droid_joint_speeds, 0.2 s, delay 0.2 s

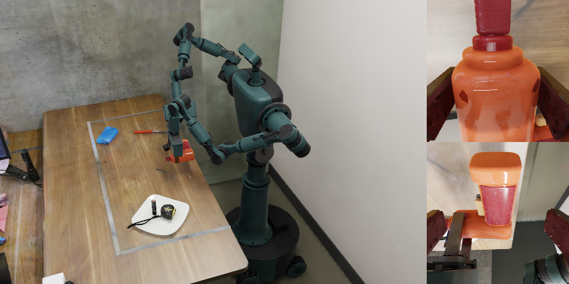R joints 35 85 144 88 145 -34 -35, 458 -21 172, 4 53 -85, -100 7 0, 72. L joints -146 -125 120 -79 -12 133 -51, 525 84 114, -1 -11 -99, -5 -99 11, 48. Base. Camera 863 1590 1248, -27 -78 -56, -94 33 0

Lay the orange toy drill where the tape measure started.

[-0.05, -0.52, 0.20, -0.13, -0.09, -0.55, -0.38, 0.16, 0.00, 0.00, 0.00, 0.00, 0.00, 0.00, 0.00, 0.75, 0.000, 0.000, 0.01]
